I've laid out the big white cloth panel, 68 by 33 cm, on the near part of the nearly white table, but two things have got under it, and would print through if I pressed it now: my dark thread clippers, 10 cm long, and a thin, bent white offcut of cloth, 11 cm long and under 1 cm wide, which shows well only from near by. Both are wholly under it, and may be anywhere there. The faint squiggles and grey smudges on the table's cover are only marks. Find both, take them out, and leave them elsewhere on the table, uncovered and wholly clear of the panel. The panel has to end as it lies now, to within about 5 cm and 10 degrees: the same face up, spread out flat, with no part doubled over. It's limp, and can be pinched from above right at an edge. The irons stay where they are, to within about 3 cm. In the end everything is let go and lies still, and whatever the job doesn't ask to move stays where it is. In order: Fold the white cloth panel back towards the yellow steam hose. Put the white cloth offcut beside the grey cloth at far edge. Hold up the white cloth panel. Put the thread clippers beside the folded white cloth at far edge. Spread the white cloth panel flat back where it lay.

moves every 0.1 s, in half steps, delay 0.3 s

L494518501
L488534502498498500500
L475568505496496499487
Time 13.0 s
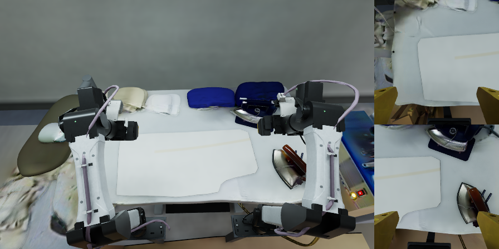C556 R579650348491590543600507506094 L439651343501589545600501496094

L463592505496494499487
L457614504494494497482
L455626504492494497488
L455628504492496497483
L457630504490496497488
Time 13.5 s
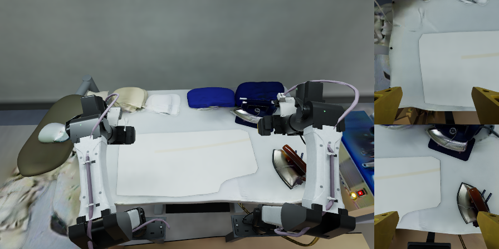C556 R579650348491590543600507506094 L433668345499591541600501501076

L455636506489496494483
L455642506487496494489
L459632504489496494486
L463620505491496495491
L473586502493498495492
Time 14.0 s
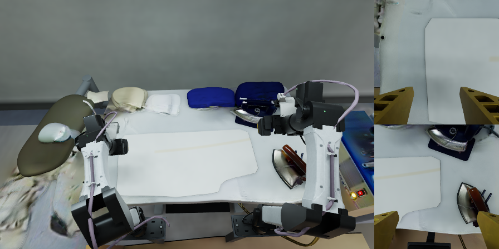C556 R579650348491590543600507506094 L422697347497594535600500507049

L484560500495498495500
L492526501
L496510501
L498504502
L500504502
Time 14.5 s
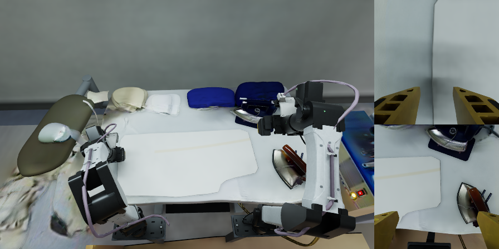C556 R579650348491590543600507506094 L417714347498595530599499510038

L500504502
hold
hold
hold
hold
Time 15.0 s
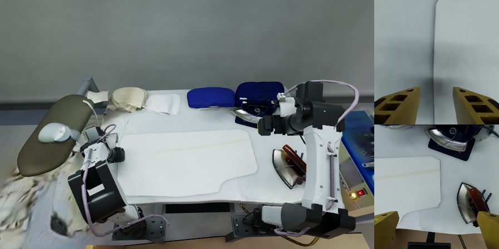C556 R579650348491590543600507506094 L416715347498595530599498510038

hold
L498524502500502500500
L496550501
L499556496
L503546490
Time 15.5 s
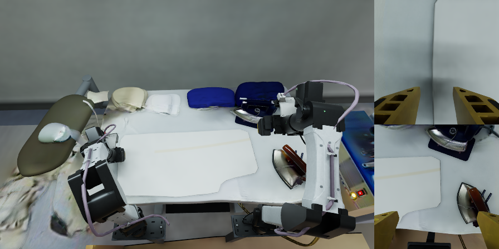C556 R579650348491590543600507506094 L416716348499595532600498509038

L501526496
L500518500
L500516500
L502516498
L503518494
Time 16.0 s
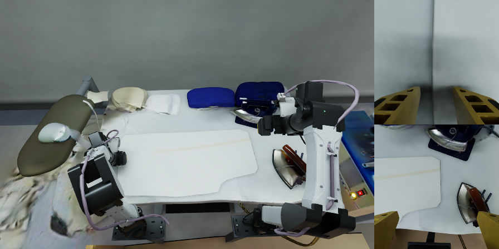C556 R579650348491590543600507506094 L416724348499595531600498509038

L503520492
L503518492
L503518490
L503516490
L503516490
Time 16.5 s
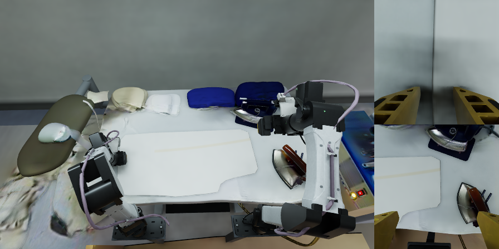C556 R579650348491590543600507506094 L416725349499594533600498508038

L501516490
L501516490
L503516490
L501514490
L501514490
L503514490
L503516490
L501514490
L501514490
L503512490496500499487
L501508490494500499487
L499508490494500501483
L494508487494500503489
L494510487493500505479
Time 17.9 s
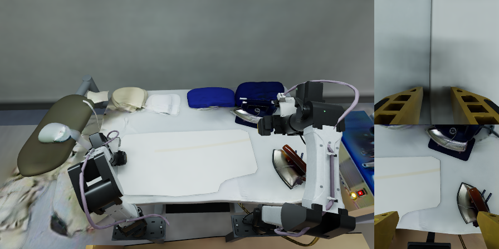C556 R579650348491590543600507506094 L417725349502594534600495507026

L500510488492500503484
L504512486492500501492
L504510488492500501492
L504500488494500501492
L501486490
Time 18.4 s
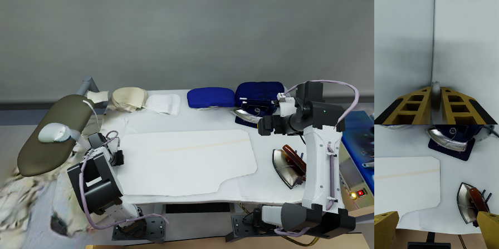C556 R579650348491590543600507506094 L415725349500594534600497508009

L497470492
L491456495
L487458504
L486462514505500507492
L483464518509500507492
L483464520511500508492
L483466520511500508492
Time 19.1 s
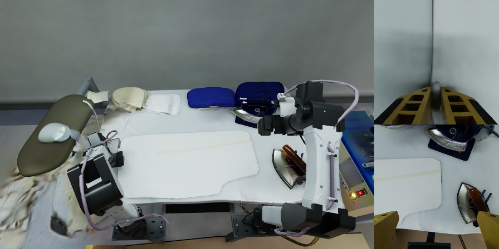C556 R579650348491590543600507506094 L417724346503596528600494508008

L485466520509500507492
L485468518509500507492
L487472518509500505492
L492480515508500503492
L495490509
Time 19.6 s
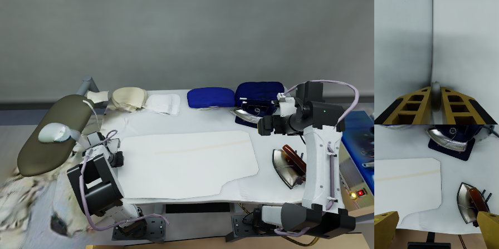C556 R579650348491590543600507506094 L416722346501596528600496508008

L499496504
hold
hold
hold
R488508496 L497478504501500506492
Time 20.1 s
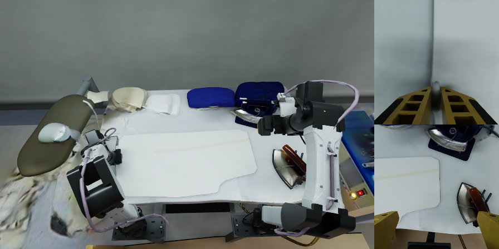C556 R579650348491590543600507506094 L415720347500595530600498508008

R477518491 L494456503500500512492
R469522488498502500493 L483412504498500526492
R464516485502502498493 L475384505497500538492
R466512485504504499493 L471360508497502548492
R466514483 L465348505496502554492
R468516483502506498494 L460346500492502557492
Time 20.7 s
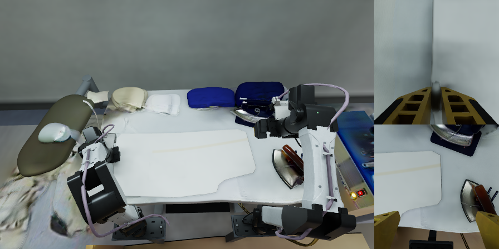C556 R576655347491591539600508506089 L413711347494595530600504508008

R468518485 L458344500492502559492
R468518485502506498494 L458344500489502561492
R468518485 L458342498489500561492
R468516485502506498495 L458340498489500561492
R468516485502506500500 L458344500487500561492
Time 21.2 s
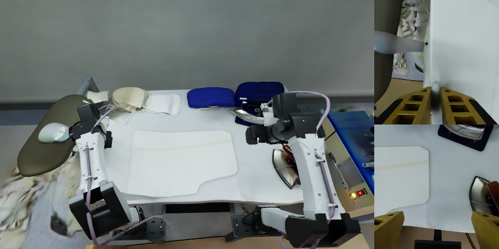C556 R567661344491592537600507507079 L406675349462587531592538505008

R467516487502506500494 L457350502485498561492
R469518488504506501495 L457356504481498560492
R469518488504506499494 L459356504479498560492
R470516486504506499500 L461354505479498560492
R467516487504506499494 L467372505478498554492
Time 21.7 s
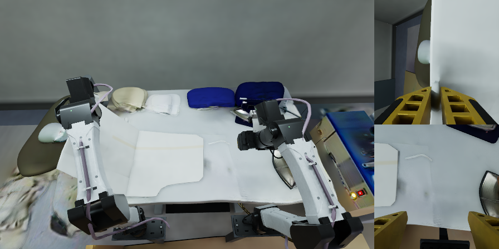C556 R560666341491593535600507506071 L398641350436569532574567505008

R469516488504508501500 L471394506477498547492
R471516490504508501495 L479434507477498535492
R473514490504508501500 L484464510478498525492
R485506494504506501500 L492492513482498514492
R494498499506506501500 L496506518485498508492
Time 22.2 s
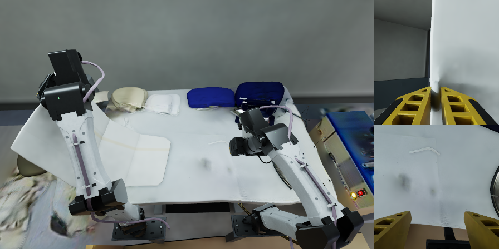C556 R552673338492594533600506506062 L390608349415543531546589504008

R500494502506504499500 L497514520487498504492
R500492502506502499500 L499516520490498503492
R500492502 L499518520490500503492
R500494502 L499518518490500501492
R500494502 L498516516492500501492
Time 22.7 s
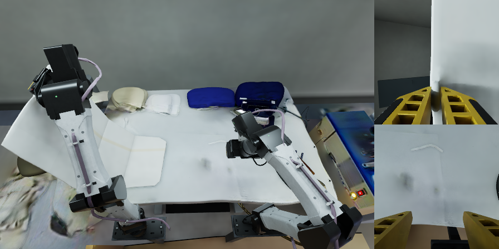C556 R550674337493594533600506503060 L389604348413539529541591501008

R500494500 L498514512494500501492
L499508506
L500504502
hold
hold
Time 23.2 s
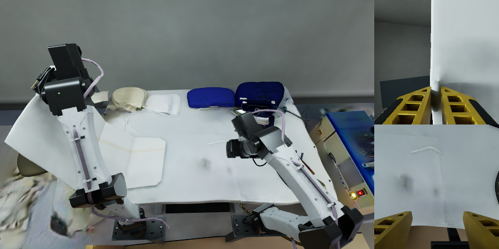C556 R550673337493593535600506503060 L389606351412539527540592497008

hold
hold
hold
L503498496
L501498496
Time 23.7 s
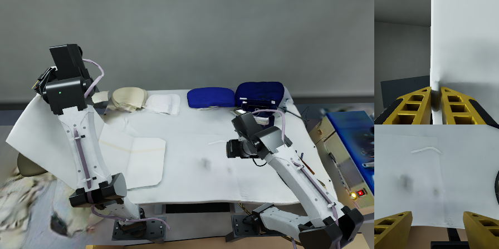C556 R550673337494593535600506503060 L389607351412540527540592496008

L501496496
L503494494
L503492494
L501494494
L501496496
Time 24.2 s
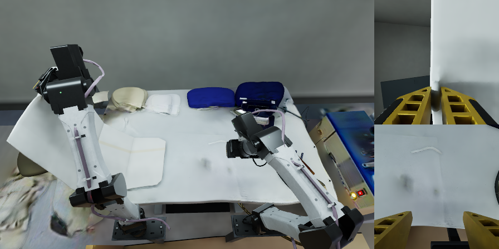C556 R550673337494593535600506503060 L389607351412540527540592496008

hold
hold
hold
hold
R497510510498508502500
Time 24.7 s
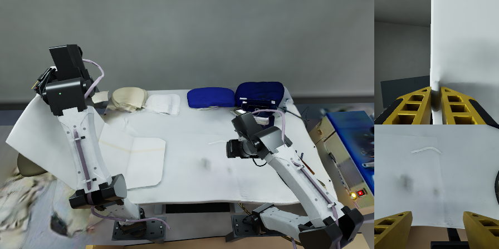C556 R550673337494593535600506503060 L389606351412539527540592496008

R495518520495518503500
R488540539489540509495
R484560554482558510495
R483572566480572513495
R483568574484582514500
R481560580488586516495
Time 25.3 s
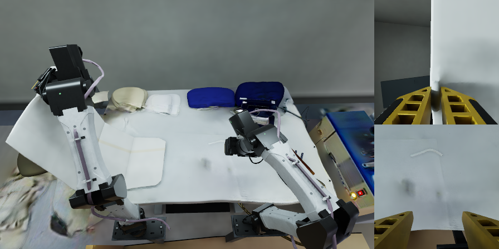C556 R548677341495594533599508493057 L389606351412539527540592496008

R480560584488590516500
R480562582485590518495
R478566582485592520500
R476566582485592520494
R474568581485590520500
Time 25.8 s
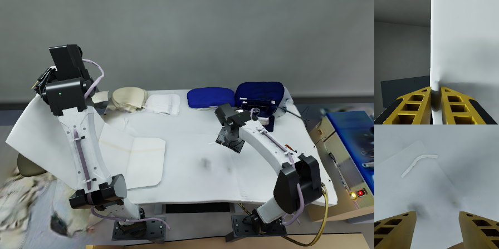C556 R544693354502598521584510447050 L389606351412539527540592496008

R475566577485586518495
R478564570483582518500
R485548550486566514500
R491536533488550510500
R496520518491532507500
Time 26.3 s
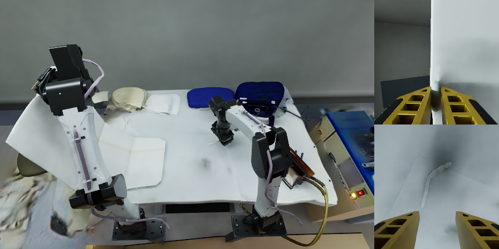C556 R539707370501599511544509411041 L389606351412539527540592496008

R499512510493518505500
R503510505494510503500
R506510503494508501500
R507510505496506501500
R507510505496506501500
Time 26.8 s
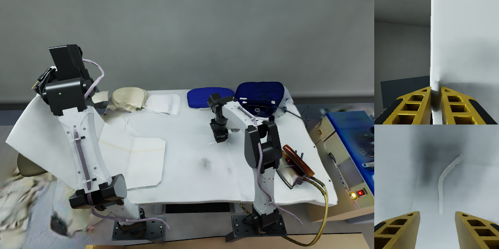C556 R537711375498600508521508403041 L389606351412539527540592496008

R506510503
R502508500
hold
hold
hold
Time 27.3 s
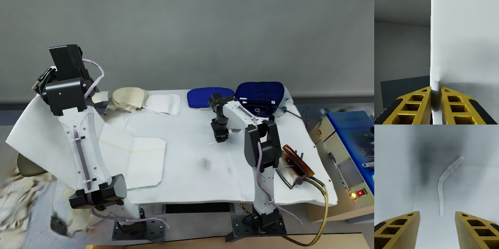C556 R537712375498600506518506402041 L389606351412539527540592496008

hold
R505524493498502500500
R508550485498506500500
R511560481496506497500
R510558473492504497500
R507542481
R506536485
R506532485
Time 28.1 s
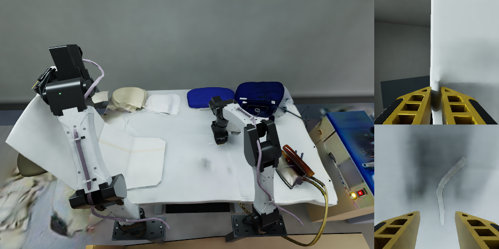C556 R538717375498600506516507402041 L389606351412539527540592496008

R506532485
R506530483
R506528483
R506524483
R506520485
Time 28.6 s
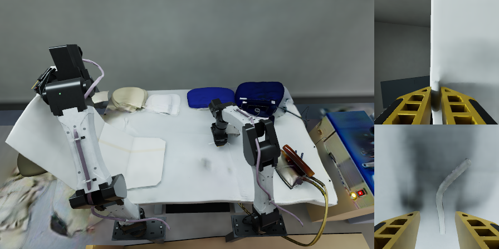C556 R538721375498600506515507401041 L389606351412539527540592497008

R506520485
R506518485
R506518485
R506514489
R503510490
R503510490
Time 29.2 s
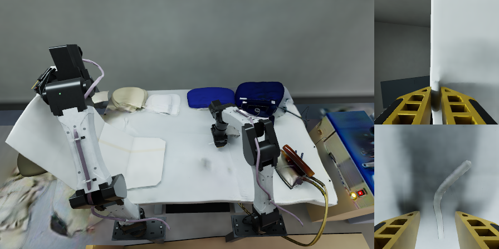C556 R538723374498600506515506401041 L389606351412539527540592497008

R503510490
R503510490
R503510490
R503510490
R503510490
R503510490
R503510490
R503510490
R503508490498500498486
R503506490498500498486
R504506486496500497480
R504506488496500497486
R504506488496500497485
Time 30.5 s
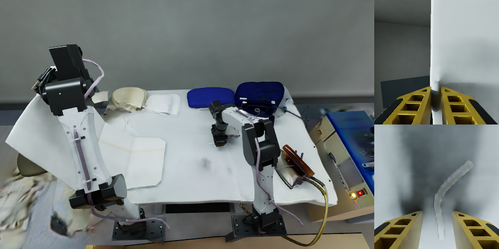C556 R538723375498600506515507401031 L389606351412539527540592497008

R503506490496500497491
R503506490
R503506490
R503494490
R503480492
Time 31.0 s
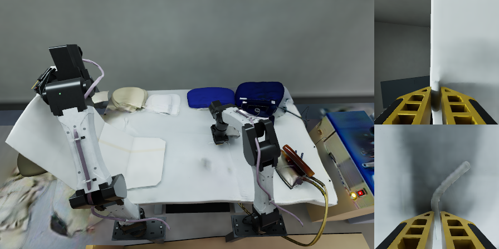C556 R538723374498600506515507401006 L389606351412539527540592497008

R503462494498500498505
R502442500
R496444518508500501500
R491446533516500504500
R489450537518500504500
R489452533518498504500
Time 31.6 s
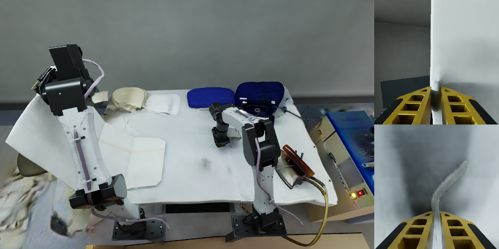C556 R540722369500600498515498401006 L389606351412539527540592497008

R489452533518498504500
R491452533518500504500
R492454529516500504500
R495464522512500504500
R498478512506500501500
